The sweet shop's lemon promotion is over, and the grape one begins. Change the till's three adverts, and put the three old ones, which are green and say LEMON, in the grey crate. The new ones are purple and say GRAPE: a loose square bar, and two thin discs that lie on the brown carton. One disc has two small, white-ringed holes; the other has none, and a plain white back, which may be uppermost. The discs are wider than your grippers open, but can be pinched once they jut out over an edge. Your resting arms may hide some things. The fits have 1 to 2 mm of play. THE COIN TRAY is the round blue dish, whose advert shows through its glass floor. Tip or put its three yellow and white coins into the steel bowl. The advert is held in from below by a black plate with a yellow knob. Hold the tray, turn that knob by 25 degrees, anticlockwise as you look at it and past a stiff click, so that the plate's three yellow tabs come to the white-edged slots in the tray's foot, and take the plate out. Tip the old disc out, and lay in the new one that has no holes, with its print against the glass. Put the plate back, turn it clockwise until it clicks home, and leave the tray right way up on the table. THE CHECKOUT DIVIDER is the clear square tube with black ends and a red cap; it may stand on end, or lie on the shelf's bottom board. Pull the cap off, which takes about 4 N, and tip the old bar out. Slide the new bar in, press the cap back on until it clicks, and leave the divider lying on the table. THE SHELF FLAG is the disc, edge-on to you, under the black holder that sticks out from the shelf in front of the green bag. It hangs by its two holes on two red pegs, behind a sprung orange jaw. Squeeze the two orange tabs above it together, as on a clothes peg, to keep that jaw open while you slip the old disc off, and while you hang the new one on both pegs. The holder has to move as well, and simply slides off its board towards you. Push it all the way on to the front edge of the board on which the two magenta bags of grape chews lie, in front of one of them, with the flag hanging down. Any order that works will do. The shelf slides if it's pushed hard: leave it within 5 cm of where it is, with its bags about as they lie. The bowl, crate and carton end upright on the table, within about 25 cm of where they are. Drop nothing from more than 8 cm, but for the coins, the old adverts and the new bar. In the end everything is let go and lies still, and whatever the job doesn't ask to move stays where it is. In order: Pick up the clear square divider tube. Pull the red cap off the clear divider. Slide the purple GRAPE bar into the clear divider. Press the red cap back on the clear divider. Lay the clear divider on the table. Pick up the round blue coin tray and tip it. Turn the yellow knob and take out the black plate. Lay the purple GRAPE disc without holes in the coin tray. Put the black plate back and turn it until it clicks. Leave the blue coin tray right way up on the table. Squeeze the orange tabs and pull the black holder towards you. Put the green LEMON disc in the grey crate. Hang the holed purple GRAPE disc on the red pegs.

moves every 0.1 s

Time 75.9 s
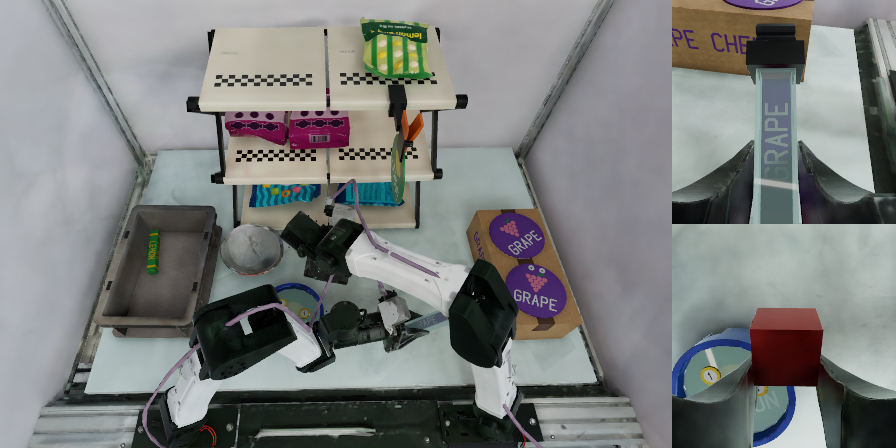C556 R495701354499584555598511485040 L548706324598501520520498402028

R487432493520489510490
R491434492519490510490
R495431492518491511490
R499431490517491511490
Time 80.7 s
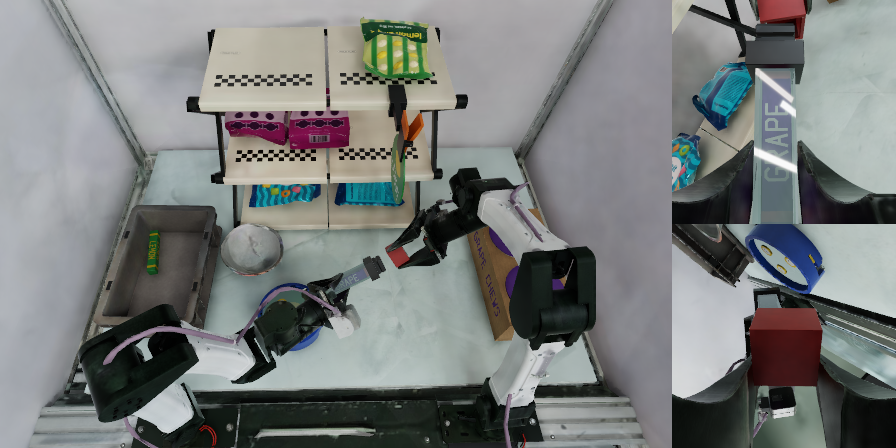C556 R532689356423564496554561442040 L506694343576506565545567441028

R488484499499500508490 L495496506502498500490
R489483499499500508490 L495496505502498500490
R490483498499500508490 L496496504
R490484498499500508490 L497496503
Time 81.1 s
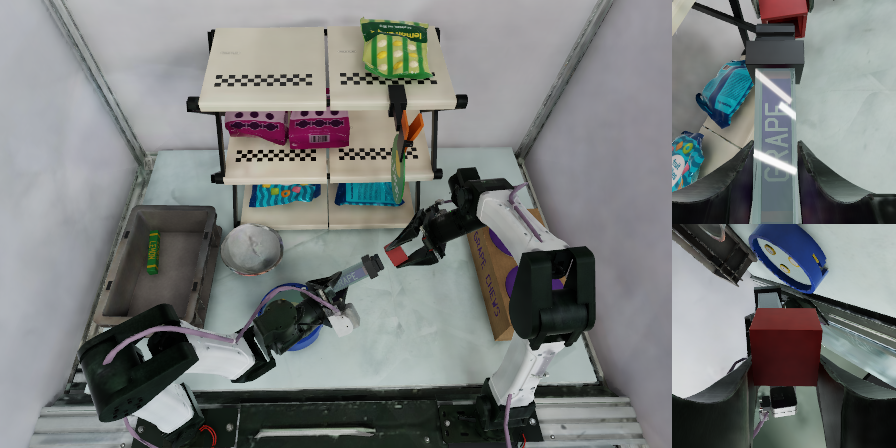C556 R531689356422563496553562442040 L505694344575506566545568442028

R491485498499500507490 L498496502
R493487499500500505490 L498497501
R496490499500500504490 L499498500
R499493500
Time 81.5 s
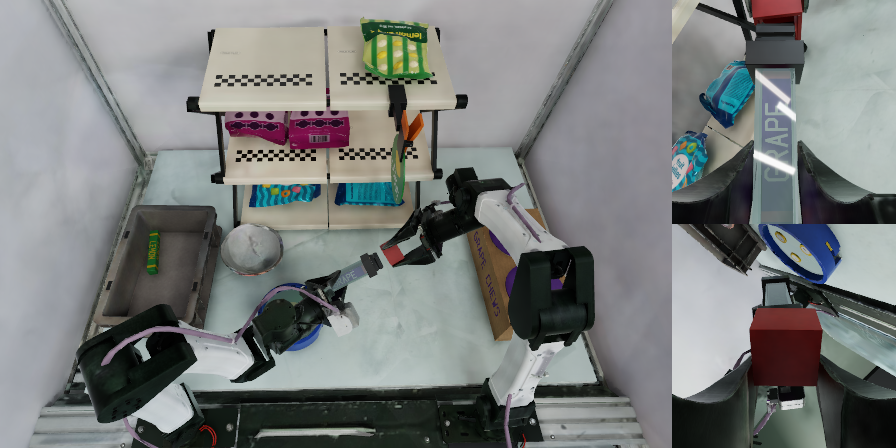C556 R529686356419558494550563440040 L505694345575505566546568443028

R500495500
R501496501
R501497501
R502497501
R501497501
R501497501
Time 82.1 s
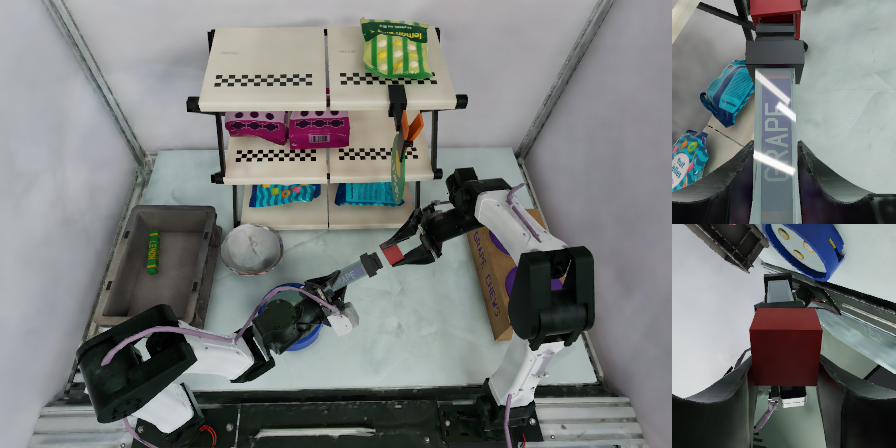C556 R528686356418558494549564440040 L504694345575505566546568443028

R501497501
R501497501
R501498501
hold
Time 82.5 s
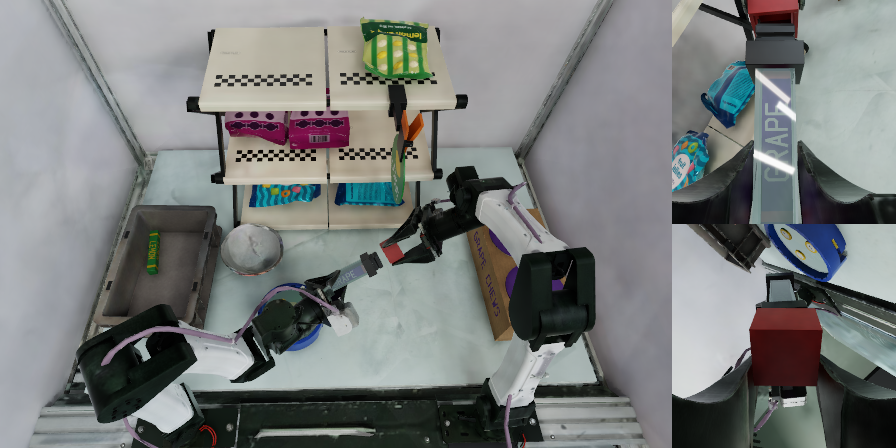C556 R528685356418557495549565441040 L504693345575505566546568443028

hold
R501502499
R501502499
R501502499
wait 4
R500503497499500504490
R500505496499501508490
R499507494498502513490
R498508494499502516490
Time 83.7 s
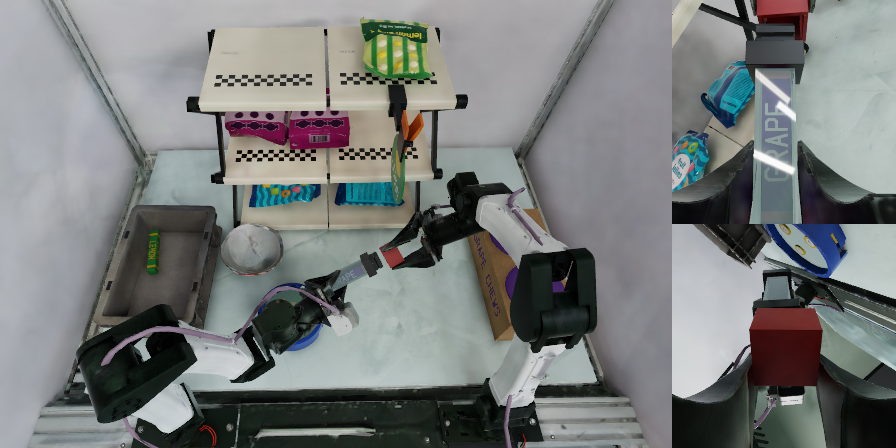C556 R528687354416554494546565439040 L504693345575505566546568443028

R497506496500503519490
R496503498501503520490
R494499499502502516490
R492496501502501512490
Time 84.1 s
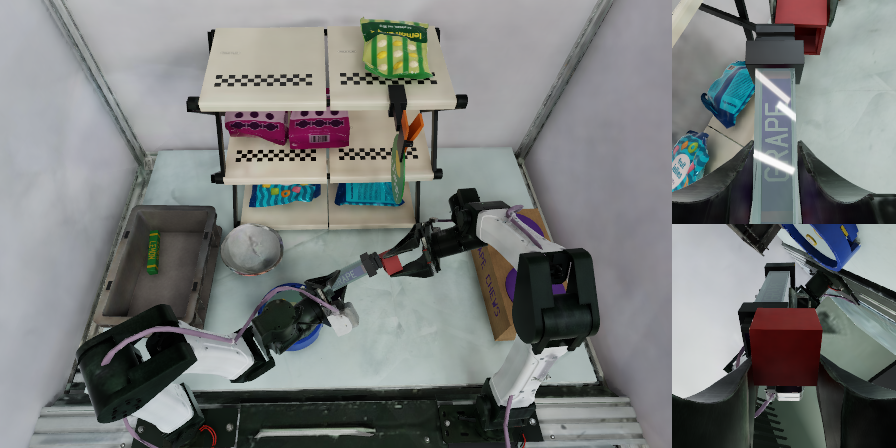C556 R528690352410543495536569437040 L504693345575505566546568443028

R491495502503501508490
R490496500502500506490
R492498499500500505490
R493498498500499505490
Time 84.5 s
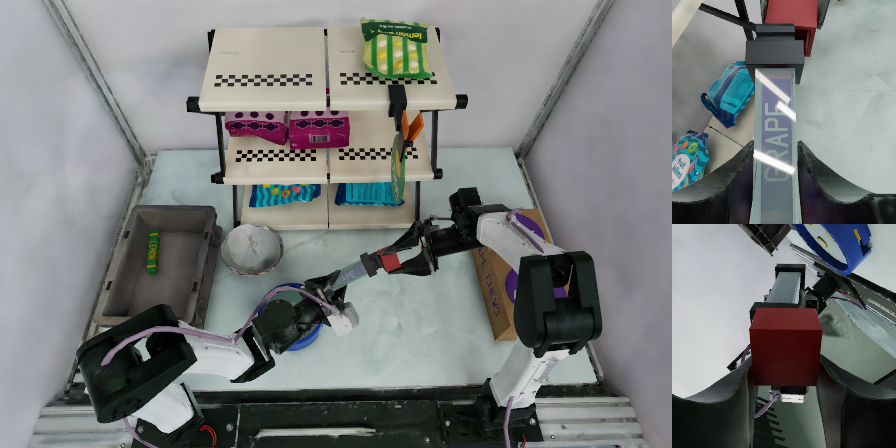C556 R527688353409540498533571438040 L504693345575505566546568443028

R494496497499499504490
R494493496499499504490
R493489496499499504490
R493487495499499504490
